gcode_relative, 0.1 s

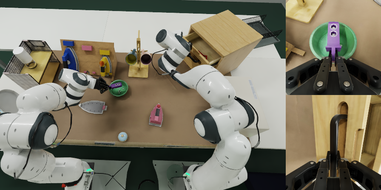R 716 -306 266, 35 -61 -71, 39 -60 70, 16. L 552 228 76, 22 -64 -74, -95 -32 -1, 9. Camera -28 -24 1046, 48 1 -88, 3 -100 1

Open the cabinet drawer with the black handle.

T1 G91 G1 X-5.2 Y8.6 Z0.2 A0.0 B0.0 C0.0 S0.0
T2 G91 G1 X0.0 Y0.0 Z0.0 A0.0 B0.0 C0.0 S0.0
